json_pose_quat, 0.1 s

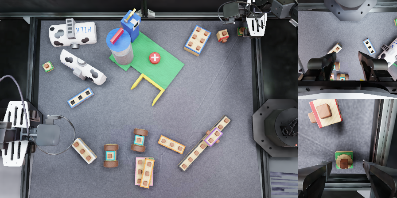R 373 -369 26, -1 -1 -100, 100 0 -1, 52. L -11 306 200, 0 -3 -100, 100 0 0, 53. Camera 2 -9 844, 12 0 -99, 0 -100 0
{"right": {"position": [0.373, -0.369, 0.026], "rotation": [0.000, 0.709, 0.706, -0.004], "gripper": 0.052}, "left": {"position": [-0.011, 0.306, 0.200], "rotation": [0.009, 0.708, 0.706, -0.012], "gripper": 0.053}}

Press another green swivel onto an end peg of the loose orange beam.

{"right": {"position": [0.374, -0.369, 0.017], "rotation": [0.000, 0.708, 0.706, -0.002], "gripper": 0.054}, "left": {"position": [-0.010, 0.306, 0.197], "rotation": [0.005, 0.707, 0.707, -0.003], "gripper": 0.054}}
